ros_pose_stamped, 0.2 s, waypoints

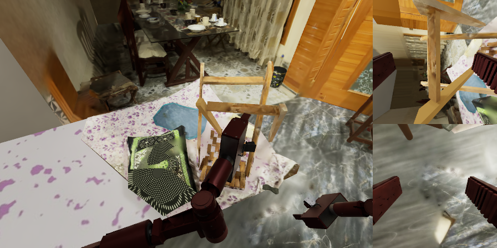R 546 -502 80, 30 18 -94, 55 -83 1, 76. L 655 -178 500, 85 -51 -16, -18 0 -98, 92. Base. Camera 257 2 921, 71 1 -70, 0 -100 -2
right_pose: {position: {x: 0.5457, y: -0.5022, z: 0.0803}, orientation: {x: -0.942, y: -0.284, z: -0.173, w: 0.045}}
right_gripper: {position: 0.0764}
left_pose: {position: {x: 0.6550, y: -0.1780, z: 0.5004}, orientation: {x: -0.406, y: 0.644, z: -0.578, w: 0.292}}
left_gripper: {position: 0.0920}
base: {forward: 0.0000, left: 0.0000, turn_left: 0.000}

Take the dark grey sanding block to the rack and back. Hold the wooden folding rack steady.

right_pose: {position: {x: 0.5459, y: -0.5023, z: 0.0805}, orientation: {x: -0.942, y: -0.284, z: -0.173, w: 0.044}}
right_gripper: {position: 0.0744}
left_pose: {position: {x: 0.6552, y: -0.1779, z: 0.5008}, orientation: {x: -0.405, y: 0.643, z: -0.580, w: 0.292}}
base: {forward: 0.0195, left: -0.0048, turn_left: 0.025}
